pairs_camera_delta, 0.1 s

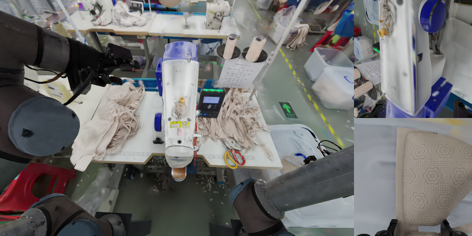R 740 315 783, 2 59 81, -12 -80 59, 60. L -152 -141 445, 55 -2 84, -77 38 51, 88. Camera 745, -2 -58 -81

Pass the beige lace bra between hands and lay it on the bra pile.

R: position x=+0 y=+0 z=+0 rotation rx=+0.0 ry=+0.0 rz=+0.0 grip=-40 | L: position x=+93 y=-20 z=-37 rotation rx=-5.4 ry=+17.9 rz=-7.5
